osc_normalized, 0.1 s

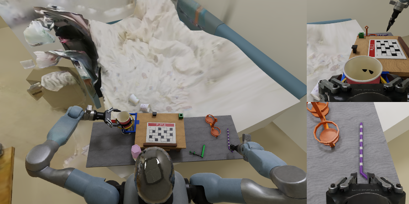R 274 -541 132, 37 -9 -93, -22 -98 1, 22. L 486 202 258, 6 -91 -41, -100 -5 -3, 101. Camera -92 0 1296, 56 -2 -83, -5 -100 -2

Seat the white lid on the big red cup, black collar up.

[0.000, 0.000, 0.000, 0.000, 0.000, 0.000, 0.58, -0.002, 0.065, 0.027, 0.000, -0.002, 0.004, -0.95]
